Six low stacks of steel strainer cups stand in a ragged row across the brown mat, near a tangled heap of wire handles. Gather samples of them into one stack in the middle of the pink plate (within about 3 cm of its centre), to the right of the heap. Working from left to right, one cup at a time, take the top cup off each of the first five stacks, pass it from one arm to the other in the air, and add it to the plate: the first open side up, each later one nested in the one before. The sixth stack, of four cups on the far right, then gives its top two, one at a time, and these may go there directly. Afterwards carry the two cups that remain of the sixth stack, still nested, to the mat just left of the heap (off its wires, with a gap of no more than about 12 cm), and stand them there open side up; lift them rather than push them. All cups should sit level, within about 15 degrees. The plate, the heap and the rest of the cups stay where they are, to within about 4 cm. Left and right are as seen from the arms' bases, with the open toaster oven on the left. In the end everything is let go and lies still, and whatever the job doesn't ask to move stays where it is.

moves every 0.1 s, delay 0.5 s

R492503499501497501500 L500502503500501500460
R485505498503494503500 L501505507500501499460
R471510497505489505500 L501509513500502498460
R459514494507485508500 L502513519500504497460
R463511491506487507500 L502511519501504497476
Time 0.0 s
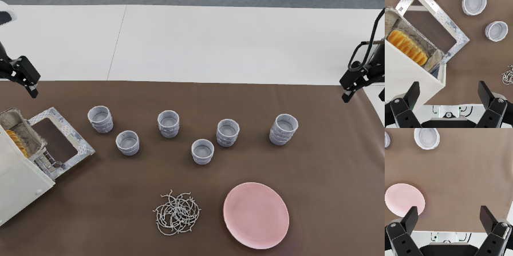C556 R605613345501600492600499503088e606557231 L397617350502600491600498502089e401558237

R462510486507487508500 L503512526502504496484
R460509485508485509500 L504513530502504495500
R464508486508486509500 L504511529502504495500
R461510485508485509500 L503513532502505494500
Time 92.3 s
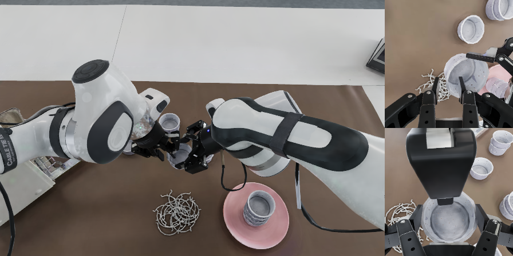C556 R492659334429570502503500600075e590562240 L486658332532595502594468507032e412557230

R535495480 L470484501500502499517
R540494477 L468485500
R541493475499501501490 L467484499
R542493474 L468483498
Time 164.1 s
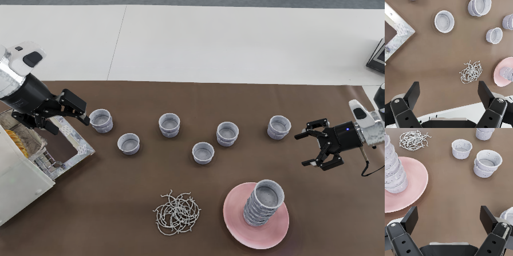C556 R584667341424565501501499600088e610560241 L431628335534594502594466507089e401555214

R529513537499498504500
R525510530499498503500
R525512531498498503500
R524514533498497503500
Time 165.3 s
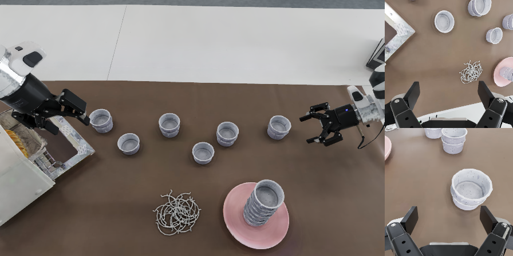C556 R600681370421561500499499600088e614582272 L431628335534594502594466507089e401555214

R504501508497499502500
R503499505497500502500
R501498505497500502500
R500499504497500502500
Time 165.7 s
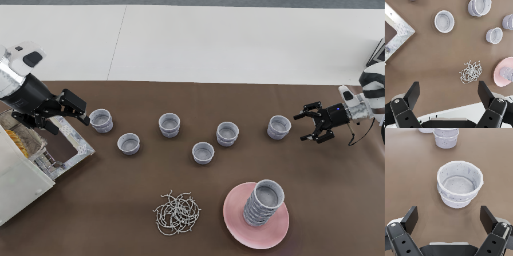C556 R598687376420560499497498600088e615590277 L431628335534594502594466507089e401555214

R500500504497500502500
R500501504497501502500
R502500504497501502500
R505498503497501501500
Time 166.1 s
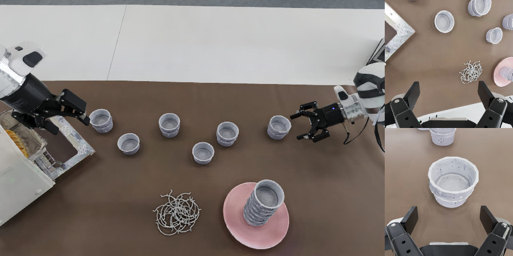C556 R597690378419559498496498600088e616594280 L431628335534594502594466507089e401555214

R507497503497501501500
R507496502497501501500
R507495502497501501500
R507495502497501501500
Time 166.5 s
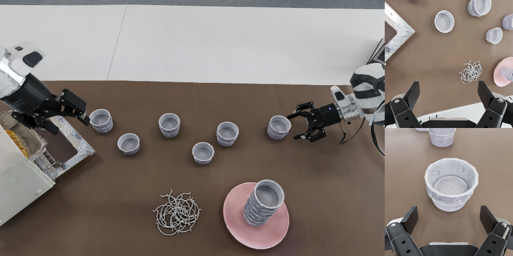C556 R595691379419558498495498600088e615595281 L431628335534594502594466507089e401555214

R506496501
R505497499
R503499498
R501501498
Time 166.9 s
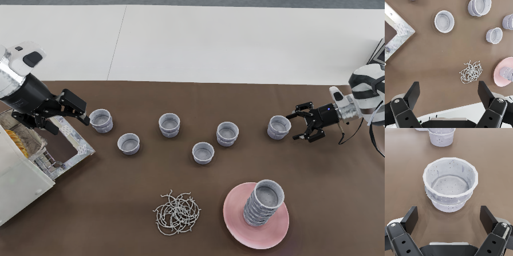C556 R595692380418558497495498600088e616596281 L431628335534594502594466507089e401555214

R499501498
R499501498
R500501497
R501501497
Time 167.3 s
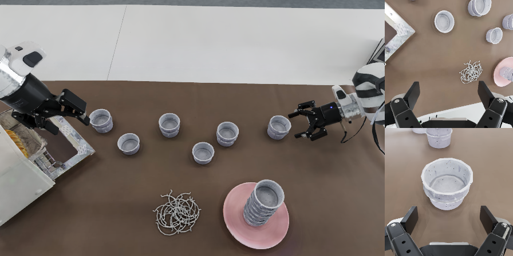C556 R596691380418557498497500600088e617596281 L431628335534594502594466507089e401555214

R501501497
R501501498
hold
hold
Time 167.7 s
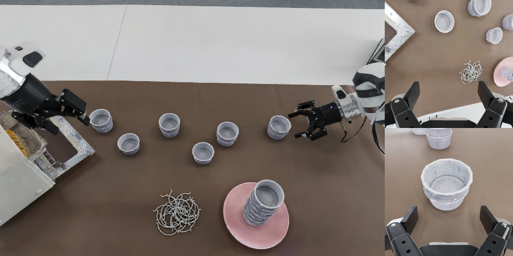C556 R596691381417556497497500600088e617597282 L431628335534594502594466507089e401555214

hold
hold
R493500499
R487501499
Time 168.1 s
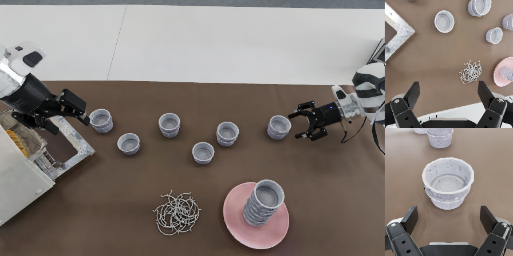C556 R596691380418557497496500600088e617597282 L431628335534594502594466507089e401555214

R480502499
R476502499
R481503499
R483503498
R485503498
R487502497
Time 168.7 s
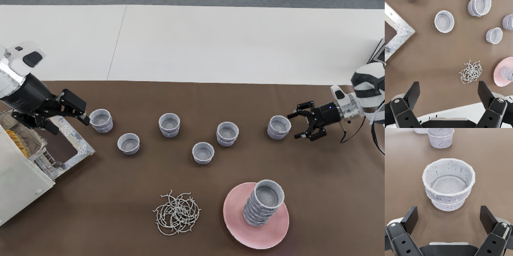C556 R595691380418557496495501600088e617597282 L431628335534594502594466507089e401555214

R488500498
R489499498
R489498498501503499500
R488498498501503500500
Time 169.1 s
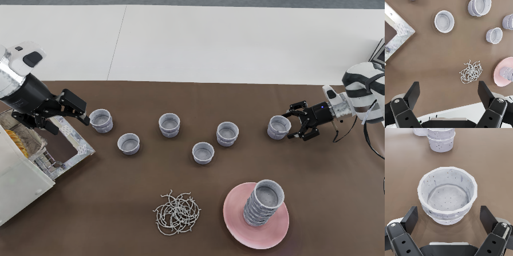C556 R589692380418557494494501600088e615597282 L431628335534594502594466507089e401555214

R487498497501503500500
R490497497501503500500
R494496497501503500500
R496496497501504500500
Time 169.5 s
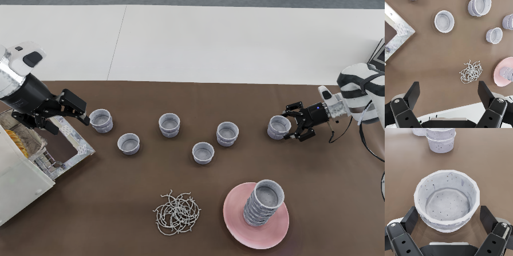C556 R586693380418557494493501600088e613597282 L431628335534594502594466507089e401555214

R498495497501504500500
R498496497501504500500
R497495497501503501500
R497496496500503501500
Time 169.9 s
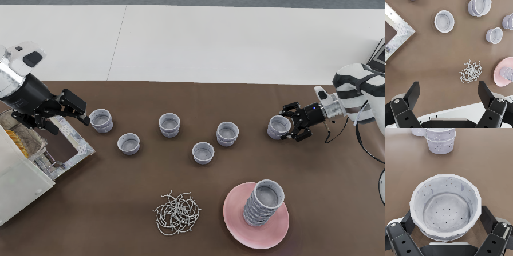C556 R583694380419558493493501600088e612597282 L431628335534594502594466507089e401555214

R497497497
R498500498
hold
R499501501
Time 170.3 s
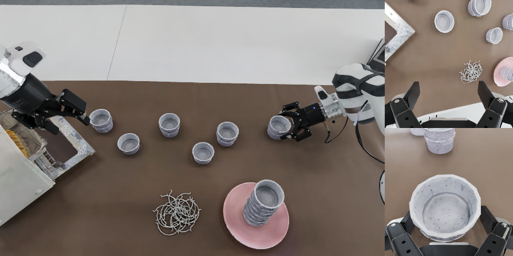C556 R583693380419558494494501600088e612596282 L431628335534594502594466507089e401555214

R500501502
R500501503
R501501503
R501501502
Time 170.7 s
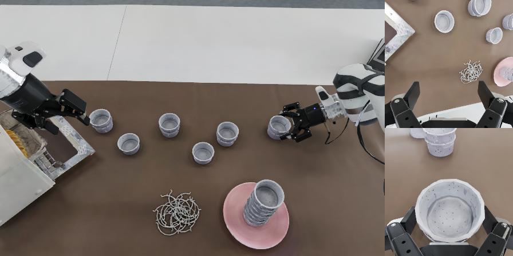C556 R583692379419558496496501600088e612594280 L431628335534594502594466507089e401555214

R501501502501499500460
R501501502501499500460
R501501502501499500460
R501501502501499500460
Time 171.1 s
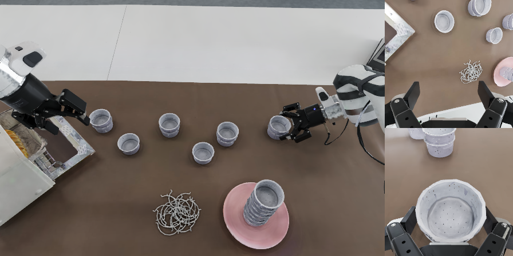C556 R582692379418558496497501600088e611593280 L431628335534594502594466507089e401555214

R501502502501499500460
R501502502500499500460
R501502502
R501502502
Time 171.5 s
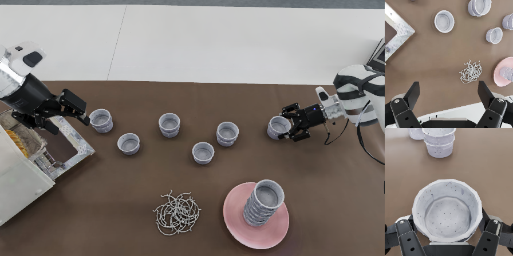C556 R582692379418557497497501600077e611593280 L431628335534594502594466507089e401555214

R501502501
R501502500
R501491499
R501480499499501500490
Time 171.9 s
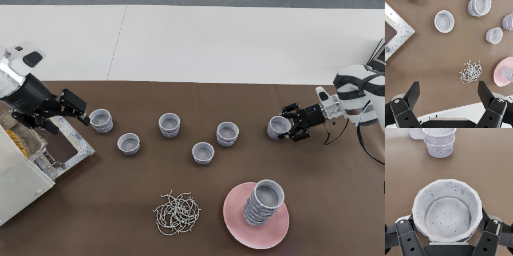C556 R582692379418557497496500600077e611593280 L431628335534594502594466507089e401555214

R499458497
R498438494498502500490
R489424486498503500490
R480418477498504499490
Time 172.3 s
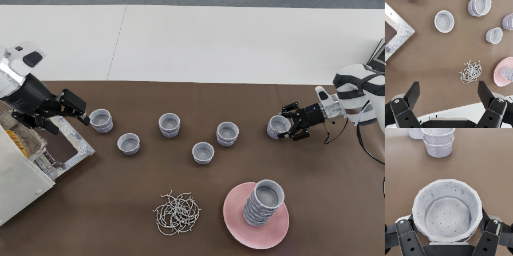C556 R582692380418558497496500600077e611594280 L431628335534594502594466507089e401555214

R471434467497504499490
R463453459497503498490
R460470456497503498490
R470484463497503497490
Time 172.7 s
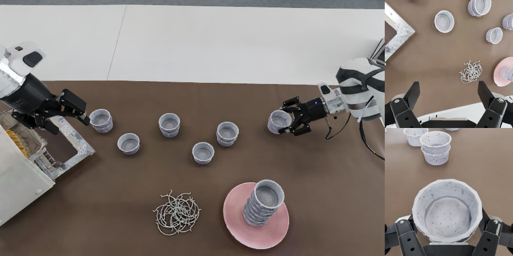C556 R581684382418557498497499600077e611591278 L431628335534594502594466507089e401555214

R470490463497503498490
R468492463497504498490
R463492462498504498490
R469491467498504499490
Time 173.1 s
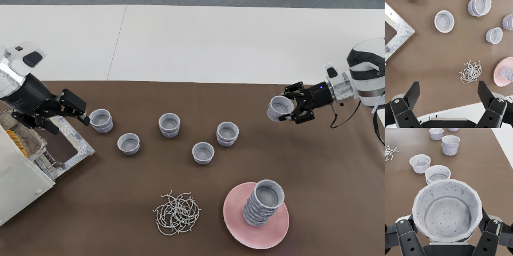C556 R574664379417556500499498600077e609580270 L431628335534594502594466507089e401555214

R467489465499504499490
R466488465499505500490
R462488463499505500490
R469489467498505500490
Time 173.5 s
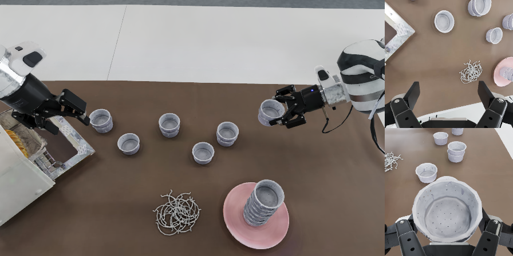C556 R564662373418557500500500600077e605574264 L431628335534594502594466507089e401555214

R468489466498505500490
R467489465499505500490
R464489463499505500490
R471490467499504500490
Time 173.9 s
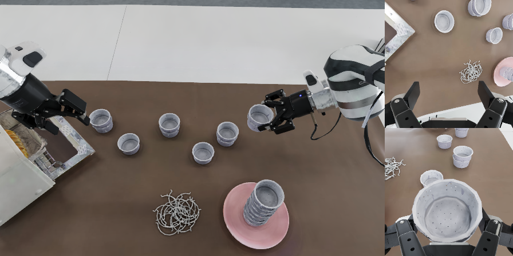C556 R553661367418558501501499600077e603570258 L431628335534594502594466507089e401555214

R470490465499505500490
R469489465499505500490
R465490463498505500490
R473490467498504500490
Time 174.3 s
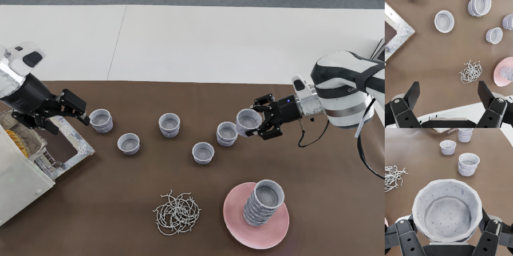C556 R543660361418558502502500600077e601566253 L431628335534594502594466507089e401555214

R472491466499504500490
R471491466499505500490
R467492463499505500490
R474493467499504499490
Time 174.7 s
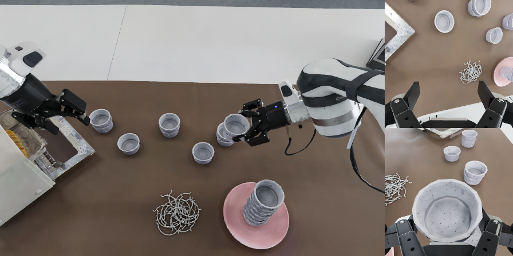C556 R532658355418557503504500600077e599564248 L431628335534594502594466507089e401555214

R473494465499504499490
R472494465499505499490
R468495463499505499490
R476495468499504499490
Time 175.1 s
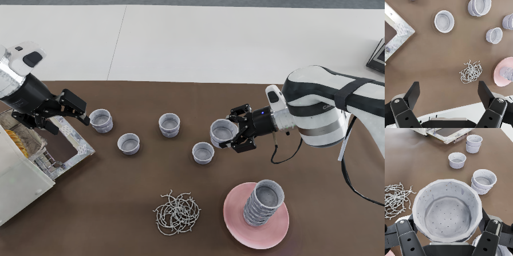C556 R522657349418557504505500600077e597562244 L431628335534594502594466507089e401555214

R476496467499504499490
R475497467499504500490
R471499465499505500490
R478499469499504499490
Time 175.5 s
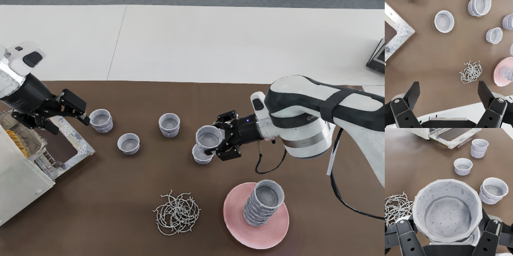C556 R511657343418557506507500600077e595561241 L431628335534594502594466507089e401555214

R477501468500503499490
R476501468500504499490
R472503467500504499490
R479504471500503498490
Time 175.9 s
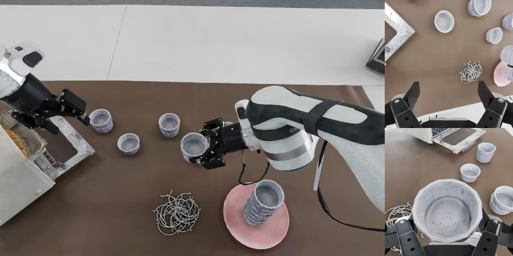C556 R500657337418557507509501600076e593561239 L431628335534594502594466507089e401555214

R477507472500503498490
R475509473500503499490
R470513472500503499490
R477513477
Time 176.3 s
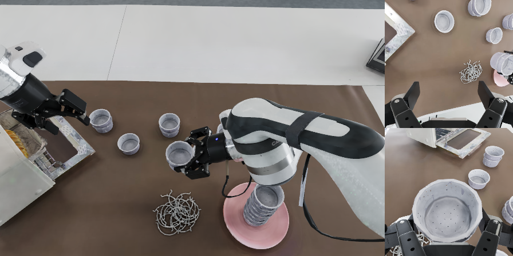C556 R490658330418556508511501599076e590561237 L431628335534594502594466507089e401555214

R474514479
R471513481501503499490
R465514480501503499490
R472512483501502499490
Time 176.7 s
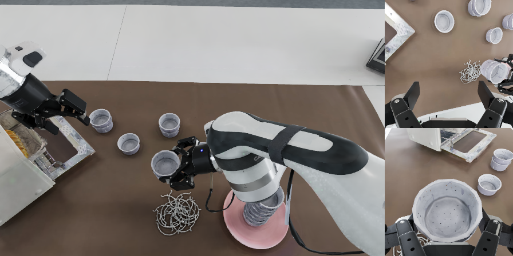C556 R481659323418557510513502599076e588561236 L431628335534594502594466507089e401555214

R470514482502502498490
R469515482502502499490
R465517480502503499490
R472514483502502499490
